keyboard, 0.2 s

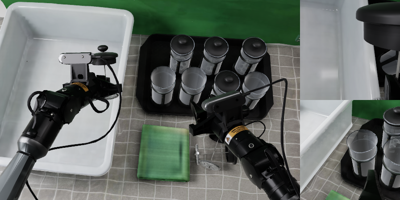R 129 759 340, -38 48 79, 92 10 38, 46. L -114 777 408, 31 72 62, 95 -27 -16, 4. Camera 1014, 0 91 42, 100 0 0

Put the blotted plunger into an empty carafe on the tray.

R> a19 r8 s14 k2 q3 L> d17 s12 i3 e3 l1 x4
